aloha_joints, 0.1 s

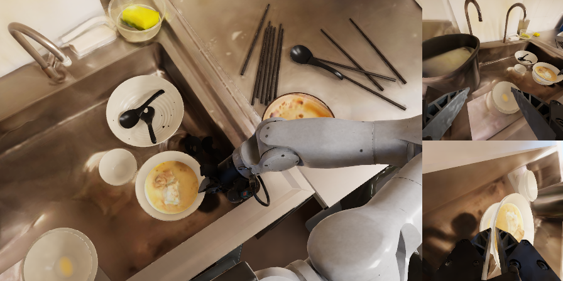R joints -45 -14 6 -119 -25 -20 23, 276 -96 112, 12 69 -71, 45 60 66, 5. L joints -1 55 4 -128 -62 25 -44, 249 405 327, 75 -29 -60, -37 -93 -1, 78. Camera 87 -9 1111, 28 -16 -95, -51 -86 0
[-0.019, 0.968, 0.078, -2.235, -1.083, 0.444, -0.774, 1.00, -0.789, -0.248, 0.099, -2.076, -0.429, -0.345, 0.398, 0.06]

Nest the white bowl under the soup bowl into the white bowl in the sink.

[-0.019, 0.968, 0.078, -2.235, -1.083, 0.444, -0.774, 1.00, -0.807, -0.276, 0.086, -2.040, -0.457, -0.346, 0.373, 0.00]
